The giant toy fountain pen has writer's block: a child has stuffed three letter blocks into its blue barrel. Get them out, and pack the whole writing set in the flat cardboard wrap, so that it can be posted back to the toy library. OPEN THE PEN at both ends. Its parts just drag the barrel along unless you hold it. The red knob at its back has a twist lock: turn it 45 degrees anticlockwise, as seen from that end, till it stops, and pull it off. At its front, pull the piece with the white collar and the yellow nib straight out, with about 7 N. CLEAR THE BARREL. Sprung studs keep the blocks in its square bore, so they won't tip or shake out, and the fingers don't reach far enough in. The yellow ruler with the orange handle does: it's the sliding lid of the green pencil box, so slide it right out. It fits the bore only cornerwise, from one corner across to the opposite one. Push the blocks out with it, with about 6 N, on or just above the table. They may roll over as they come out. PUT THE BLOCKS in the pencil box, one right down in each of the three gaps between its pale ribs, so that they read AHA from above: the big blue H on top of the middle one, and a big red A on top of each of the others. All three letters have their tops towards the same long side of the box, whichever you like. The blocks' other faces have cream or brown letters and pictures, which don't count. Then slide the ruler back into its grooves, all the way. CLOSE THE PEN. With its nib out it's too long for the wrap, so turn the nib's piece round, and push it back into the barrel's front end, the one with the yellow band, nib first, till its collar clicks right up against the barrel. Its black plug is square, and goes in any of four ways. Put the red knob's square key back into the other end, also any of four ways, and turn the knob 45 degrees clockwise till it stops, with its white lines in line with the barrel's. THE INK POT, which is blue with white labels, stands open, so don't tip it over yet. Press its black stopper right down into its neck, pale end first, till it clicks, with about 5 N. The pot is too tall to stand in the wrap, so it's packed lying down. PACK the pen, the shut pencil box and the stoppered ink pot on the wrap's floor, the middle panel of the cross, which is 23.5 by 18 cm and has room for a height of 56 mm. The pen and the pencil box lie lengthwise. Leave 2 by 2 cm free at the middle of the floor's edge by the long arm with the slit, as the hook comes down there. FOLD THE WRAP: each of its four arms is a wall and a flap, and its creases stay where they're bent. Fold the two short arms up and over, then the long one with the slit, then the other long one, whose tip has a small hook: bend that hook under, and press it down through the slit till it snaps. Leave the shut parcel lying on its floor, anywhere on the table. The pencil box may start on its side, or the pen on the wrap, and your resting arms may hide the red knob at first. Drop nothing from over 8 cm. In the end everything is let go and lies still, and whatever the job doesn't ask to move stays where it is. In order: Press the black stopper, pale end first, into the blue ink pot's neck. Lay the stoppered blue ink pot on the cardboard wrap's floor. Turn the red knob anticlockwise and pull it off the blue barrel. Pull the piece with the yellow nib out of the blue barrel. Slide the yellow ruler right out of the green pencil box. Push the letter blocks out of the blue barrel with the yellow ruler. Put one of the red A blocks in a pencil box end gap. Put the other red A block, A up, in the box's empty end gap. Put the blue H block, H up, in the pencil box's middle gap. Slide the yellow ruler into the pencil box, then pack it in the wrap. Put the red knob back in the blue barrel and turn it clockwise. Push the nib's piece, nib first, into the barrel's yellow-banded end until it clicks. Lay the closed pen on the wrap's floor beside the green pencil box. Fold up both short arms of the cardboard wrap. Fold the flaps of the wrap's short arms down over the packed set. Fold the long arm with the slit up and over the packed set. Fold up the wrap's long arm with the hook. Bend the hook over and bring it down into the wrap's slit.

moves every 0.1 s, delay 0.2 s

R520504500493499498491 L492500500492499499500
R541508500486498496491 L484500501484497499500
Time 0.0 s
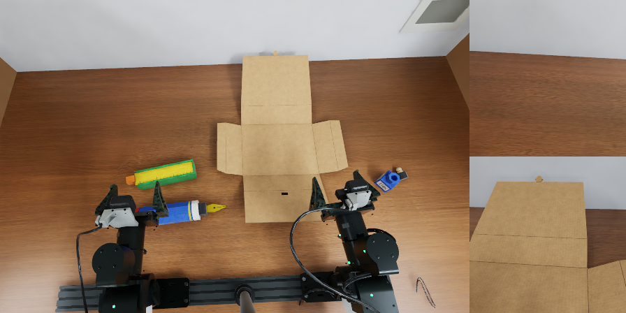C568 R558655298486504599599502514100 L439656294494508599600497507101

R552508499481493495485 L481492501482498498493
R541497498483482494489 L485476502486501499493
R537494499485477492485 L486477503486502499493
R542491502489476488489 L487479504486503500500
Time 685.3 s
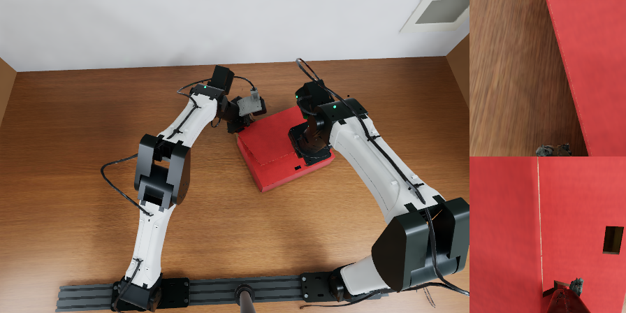C568 R543672319496599511538511408000 L514694354566575507515496401000

R502507496
R502506496
R501506496
R501503498
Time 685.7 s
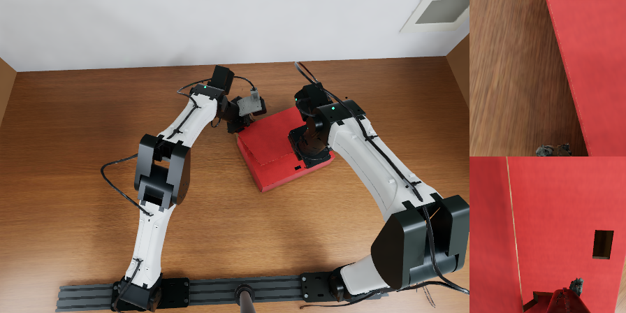C568 R543674318496599509538510408000 L514693354566575507515496401000

R501500500500500500500
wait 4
R500501501
R499503502
R499504502
R499505503
R499505502
R499504501
R499503501
R499503501
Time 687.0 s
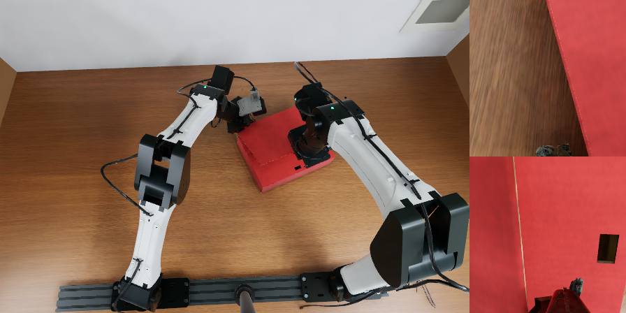C568 R543674319496599510538510408000 L514693354566575507515496401000

R499503501
R499503501
R499502501
R500502500
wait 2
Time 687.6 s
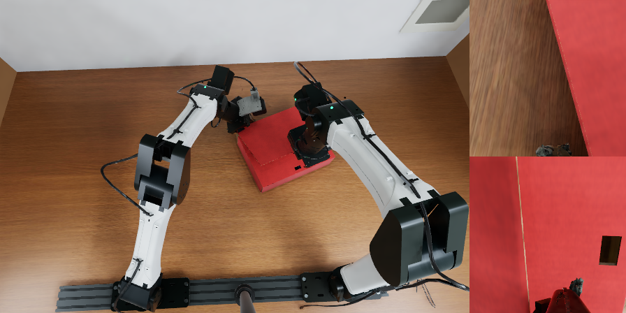C568 R543675319496599510538510408000 L514693354566575507515496401000

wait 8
R499501500
R499502501
hold
hold
hold
hold
hold
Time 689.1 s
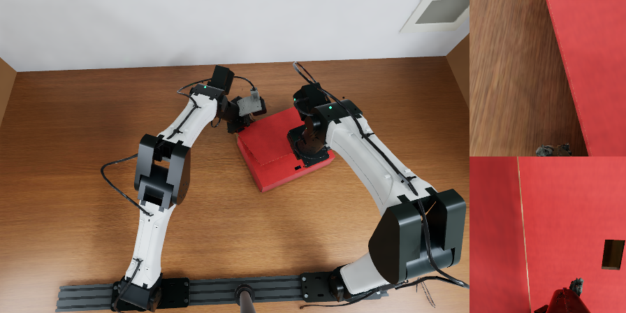C568 R543675319496600509538510408000 L514693354566575507515496401000

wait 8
R500494497502500500500
R501489495504500500500
R502490492504500500500
R504491489503500500500
R505494487
R505496486
R504496489
R503498493
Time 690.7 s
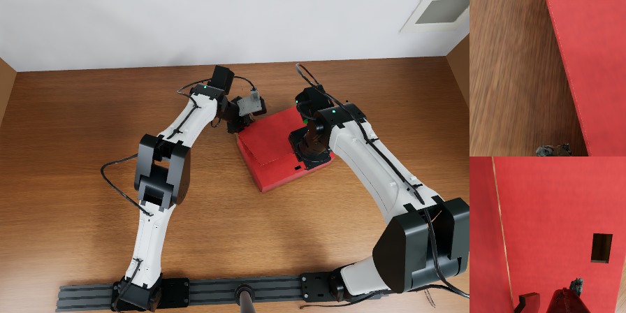C568 R543675317496599510538511408000 L514693354566575507515496401000

R503501495500500500500
R503504494498500499500
R503503494
R502503494
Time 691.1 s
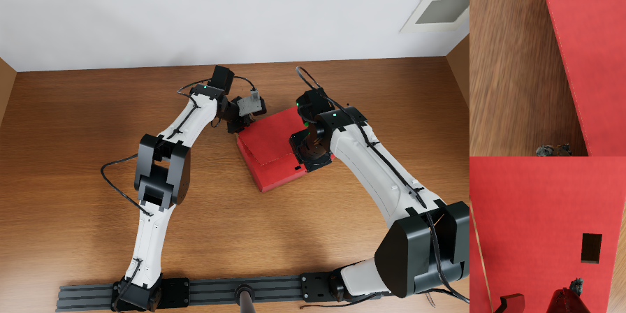C568 R543675316496599511538512408000 L514693354566575507515496401000

R502503494
R502503494
R502503494
R502503494
R502502495
R502501496
R502500497
R502500497
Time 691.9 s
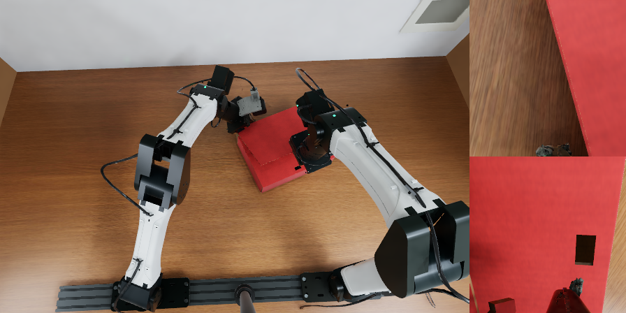C568 R544675316496599510538511408000 L514693354566575507515496401000

R501499498
R501499498
R501499498
R501499498
R501499498
R501498499
R501498499
R501498499
R501498499
R501498499
R500495497508499505500
R500491496516498509500
R497488494521496512500
R496487494521495513500
